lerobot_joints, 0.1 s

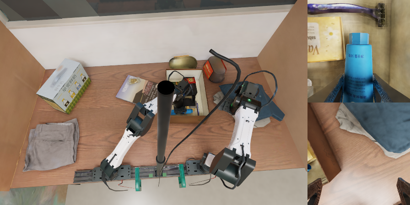R joints -29 73 67 -60 0 0, 249 -391 217, 35 -20 -91, -50 -87 0, 92. L joints -46 146 125 -58 21 44, 331 -177 46, -12 -39 -91, -99 5 11, 36. Camera -104 18 1007, 47 -2 -88, -6 -100 -2
{"right_j1.pos": -28.9, "right_j2.pos": 72.9, "right_j3.pos": 66.9, "right_j4.pos": -60.4, "right_j5.pos": -0.5, "right_j6.pos": 0.0, "right_grip.pos": 98, "left_j1.pos": -46.1, "left_j2.pos": 145.5, "left_j3.pos": 125.4, "left_j4.pos": -58.0, "left_j5.pos": 21.5, "left_j6.pos": 43.7, "left_grip.pos": 38}

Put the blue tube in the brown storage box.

{"right_j1.pos": -28.9, "right_j2.pos": 72.9, "right_j3.pos": 66.9, "right_j4.pos": -60.4, "right_j5.pos": -0.5, "right_j6.pos": 0.0, "right_grip.pos": 99, "left_j1.pos": -46.4, "left_j2.pos": 148.6, "left_j3.pos": 127.5, "left_j4.pos": -58.4, "left_j5.pos": 22.3, "left_j6.pos": 44.2, "left_grip.pos": 34}
